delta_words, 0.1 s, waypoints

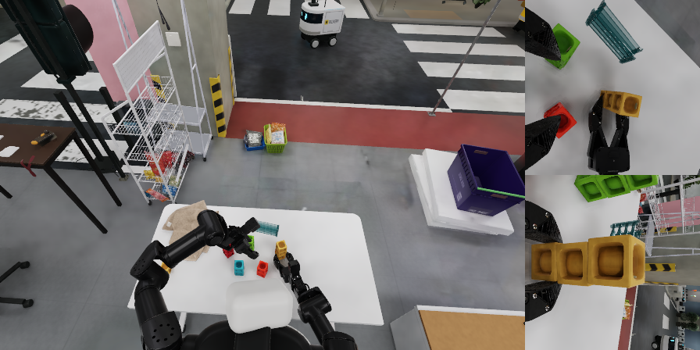R 106 1314 594, -30 38 88, 95 0 32, 44. L -29 1162 557, 44 87 23, 48 -1 -88, 70. Camera 1335, 1 75 66, 100 -1 0

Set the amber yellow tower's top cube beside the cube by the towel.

R left 1 tipaway 0 close 7 L right 41 up 6 away 11 cw 5 open 5
